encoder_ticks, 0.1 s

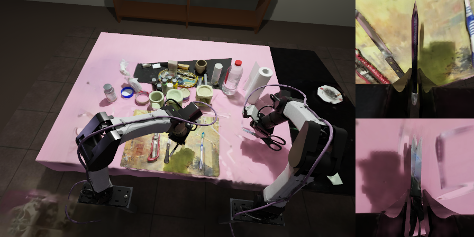R joints -9 106 74 -55 -19 -78, 336 -340 56, 9 32 -94, 93 -35 -3, 18. L joints -49 106 76 -43 -6 -23, 247 29 74, 27 -16 -95, -44 -90 3, 8. Camera -101 20 845, 52 3 -85, 10 -99 2
1945,3259,2890,1420,1826,1165,18,1486,3249,2914,1554,1985,1790,8

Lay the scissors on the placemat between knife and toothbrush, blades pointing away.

1947,3238,2906,1398,1827,1167,0,1433,3331,3039,1490,1910,1631,0
